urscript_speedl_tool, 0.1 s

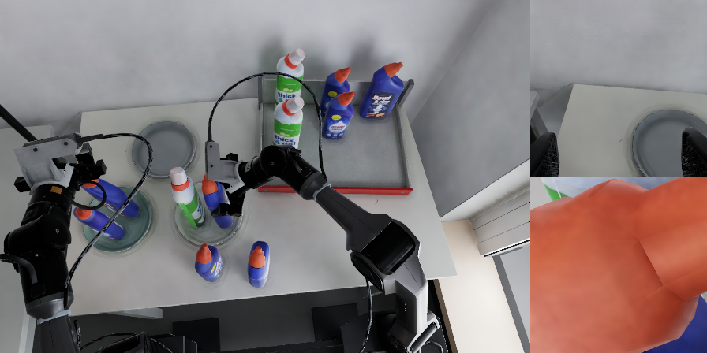R -112 820 299, -64 77 -9, -10 4 99, 89. L -365 628 310, -21 47 86, 97 0 23, 65. Camera 974, 0 92 39, 100 0 0

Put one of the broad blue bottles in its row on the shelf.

speedl(in_tool([-0.001, -0.004, 0.002, 0.02, -0.01, 0.04]), a=5) # right
rq_move(80) # right
speedl(in_tool([0.000, 0.000, 0.000, 0.00, 0.00, 0.00]), a=5) # left
rq_move(74) # left
